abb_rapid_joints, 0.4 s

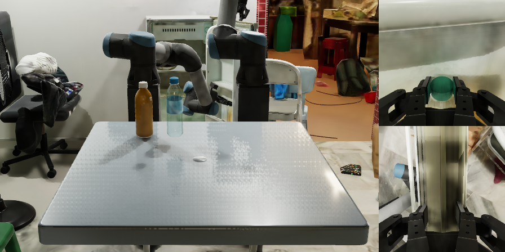R joints -193 -48 52 -84 -81 -39, 755 -245 252, -12 19 -98, 41 -89 -22, 36. L joints -212 13 46 -205 -134 22, 680 -213 -229, 15 -91 -40, -98 -18 3, 29. Camera -2289 47 562, 95 0 -30, 0 -100 -1
T_ROB_R: MoveAbsJ [-193.1,-48.3,51.7,-84.4,-81.0,-38.6], vmax, fine, tool0;
T_ROB_R: g_MoveTo 35.6;
T_ROB_L: MoveAbsJ [-211.9,12.8,45.9,-205.4,-133.6,22.5], vmax, fine, tool0;
T_ROB_L: g_MoveTo 29.2;

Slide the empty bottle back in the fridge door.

T_ROB_R: g_MoveTo 0.3;
T_ROB_L: MoveAbsJ [-210.8,14.5,42.0,-202.7,-134.6,23.4], vmax, fine, tool0;
T_ROB_L: g_MoveTo 0.2;
